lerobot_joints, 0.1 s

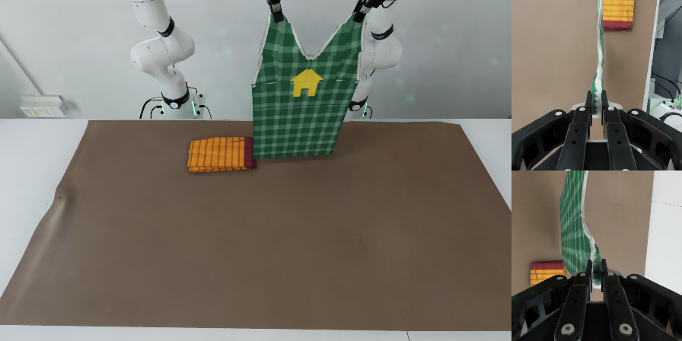R joints 33 -9 13 -79 0 96 -51, 381 7 551, 32 30 -90, 93 7 35, 12. L joints -2 -19 -16 -79 -20 72 64, 373 193 551, 9 -27 -96, -99 -8 -7, 12. Camera 1052 -40 879, -59 0 -81, -1 100 1
{"right_j1.pos": 32.7, "right_j2.pos": -9.2, "right_j3.pos": 12.5, "right_j4.pos": -78.6, "right_j5.pos": -0.3, "right_j6.pos": 96.0, "right_j7.pos": -50.7, "right_grip.pos": 13, "left_j1.pos": -2.2, "left_j2.pos": -18.6, "left_j3.pos": -15.6, "left_j4.pos": -78.9, "left_j5.pos": -19.8, "left_j6.pos": 72.2, "left_j7.pos": 64.1, "left_grip.pos": 13}

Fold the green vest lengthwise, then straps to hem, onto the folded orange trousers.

{"right_j1.pos": 32.7, "right_j2.pos": -9.2, "right_j3.pos": 12.5, "right_j4.pos": -78.6, "right_j5.pos": -0.3, "right_j6.pos": 96.0, "right_j7.pos": -50.7, "right_grip.pos": 0, "left_j1.pos": -2.2, "left_j2.pos": -18.6, "left_j3.pos": -15.6, "left_j4.pos": -78.9, "left_j5.pos": -19.8, "left_j6.pos": 72.2, "left_j7.pos": 64.1, "left_grip.pos": 0}
